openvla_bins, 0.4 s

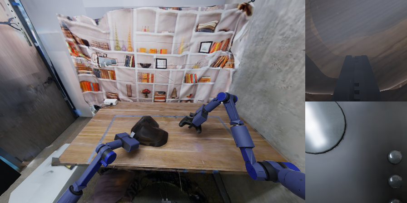R 289 161 741, -35 66 66, 50 -47 73, 81. L -117 276 746, 51 12 85, 80 31 -52, 0. Base. Camera 661, -1 -85 -53

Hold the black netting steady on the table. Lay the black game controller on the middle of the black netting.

121 130 129 126 132 130 126 128 128 128 128 128 128 0 128 128 128
